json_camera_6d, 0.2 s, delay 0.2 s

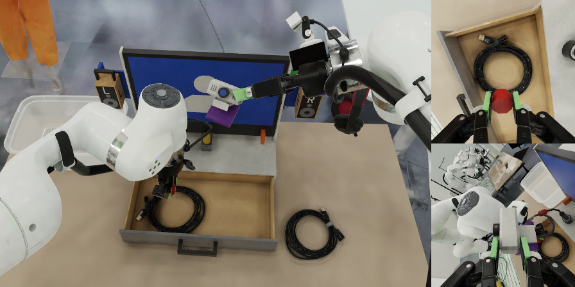R 52 -94 752, -93 20 31, 28 -16 95, 29. L -115 111 973, -7 57 82, 29 -77 57, 28. Camera 1009, 0 -58 -82
{"right": {"position": [0.052, -0.094, 0.752], "rotation": [-0.238, -0.966, -0.098, 0.282, -0.165, 0.945], "gripper": 0.029}, "left": {"position": [-0.115, 0.111, 0.973], "rotation": [-0.954, -0.275, 0.116, 0.291, -0.772, 0.566], "gripper": 0.028}}

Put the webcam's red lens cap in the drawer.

{"right": {"position": [0.049, -0.139, 0.725], "rotation": [-0.290, -0.914, -0.282, 0.261, -0.359, 0.896], "gripper": 0.000}, "left": {"position": [-0.110, 0.141, 1.029], "rotation": [-0.957, -0.290, -0.008, 0.235, -0.792, 0.563], "gripper": 0.000}}
